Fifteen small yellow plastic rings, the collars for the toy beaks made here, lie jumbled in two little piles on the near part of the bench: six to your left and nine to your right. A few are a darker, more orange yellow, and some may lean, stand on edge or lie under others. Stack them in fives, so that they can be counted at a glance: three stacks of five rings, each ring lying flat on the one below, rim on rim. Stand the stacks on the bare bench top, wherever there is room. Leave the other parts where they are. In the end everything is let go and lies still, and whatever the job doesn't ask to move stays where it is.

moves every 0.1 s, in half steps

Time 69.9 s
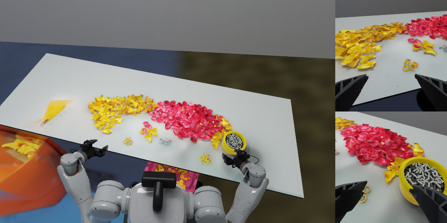C557 R602788364474560576595501532079e577771254 L402786375537557574590499456079e417775265

L509506505493510509460
L517514510486520520460
L534526521477534530466e400446520
L547536527470542537485e377424541
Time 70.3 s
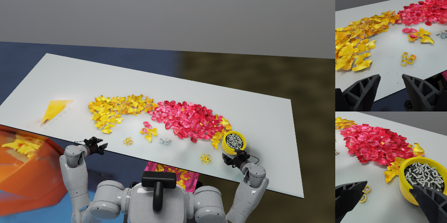C557 R602788364474560576595501532079e577771254 L405788378538568563583506445036e407770267

L560554532462548546495
L567560542463550548500
L569562543462552546500
L565564542463552548500e474424663
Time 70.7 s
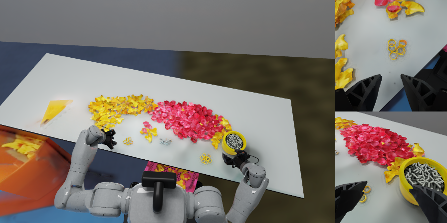C557 R602788364474560576595501532079e577771254 L419801386526593527552510415032e389753292

L552558535464548546500e508442656
L537556530465548548500e537458651
L523540524474538539500e536466613
L512520517484526524500
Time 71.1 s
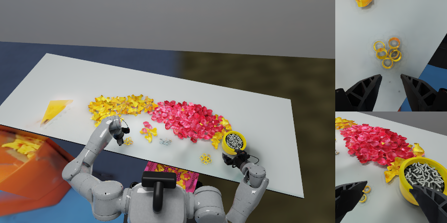C557 R602788364474560576595501532079e577771254 L426811391504600502525501403032e393745316

L496510504493512511500
L498504502
hold
hold
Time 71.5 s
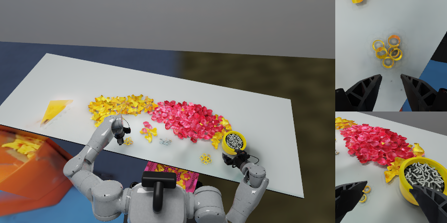C557 R602788364474560576595501532079e577771254 L426812391501600500521500402032e394744319

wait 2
L507510505500508500500
L513522511500516500500
L515526511500518502500
L511524509500516502500e504486518
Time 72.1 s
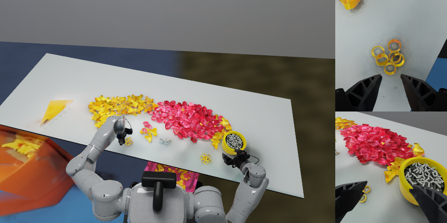C557 R602788364474560576595501532079e577771254 L428815393500600501512500401032e396745320

L505512506500508500500e499482512
L492502503
hold
hold
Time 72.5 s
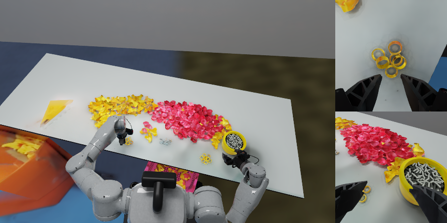C557 R602788364474560576595501532079e577771254 L429817394500600501509501400032e396743322

hold
L500512500
L500524498
L500532496
L500532496e503494508
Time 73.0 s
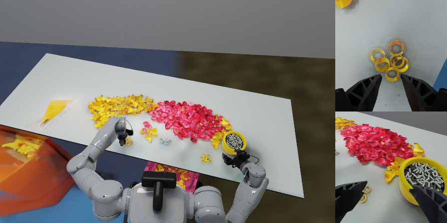C557 R602788364474560576595501532079e577771254 L429821394501600501509501400032e397744322

L500522496e499486508
L494510499
L496504500498500502484
L500502500498500500484
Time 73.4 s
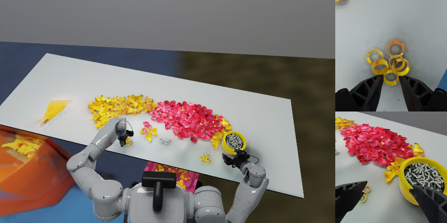C557 R602788364474560576595501532079e577771254 L429824394500600500508500400024e396742323

L500482500500500500491
L500464500500500500493e486470503
L526454495500504500493e489466509
L549454489502508502493
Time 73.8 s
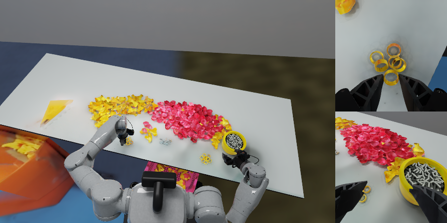C557 R602788364474560576595501532079e577771254 L432817393500600500507500400024e396738325

L592466475500514500490
L616478470500516500490
L631488467500520498490
L629494465500520500490e543492544
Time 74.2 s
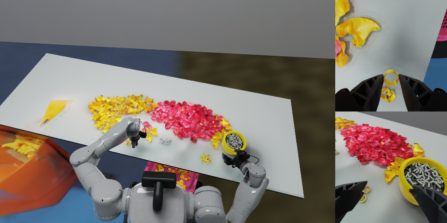C557 R602788364474560576595501532079e577771254 L455813387500600500496500400024e401739330

L627498465500520500490e549490547
L623498467502520502490
L625502467500520500490
L627504465500520500490
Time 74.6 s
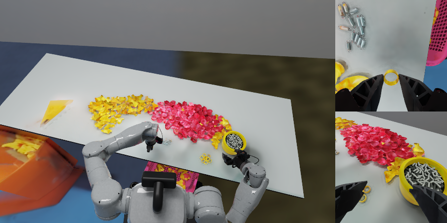C557 R602788364474560576595501532079e577771254 L478813381500600500483500401024e412739338

L623508467500518500490
L623508465498520500490e590490539
L621510466500520500490e598486536
L618508472502518502490
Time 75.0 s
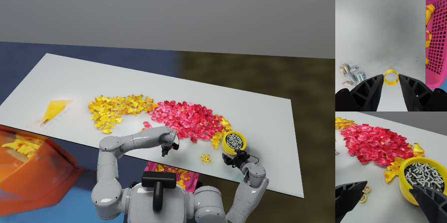C557 R602788364474560576595501532079e577771254 L507815373501600500468500405024e434738346

L619512468500518502490
L623512467500518502490
L621514468500518500490
L621516468500518500490
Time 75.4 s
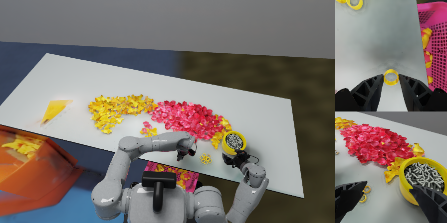C557 R602788364474560576595501532079e577771254 L533817366501600500455501411024e457739346

L602518472500516502490e608490479
L584516477500514502490e594486476
L550512493500510502490
L532510495500506500490
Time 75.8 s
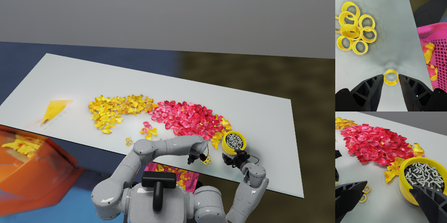C557 R602788364474560576595501532079e577771254 L548819362500600500447500415024e473737342

L512508497
L504504496
hold
hold
L500512500
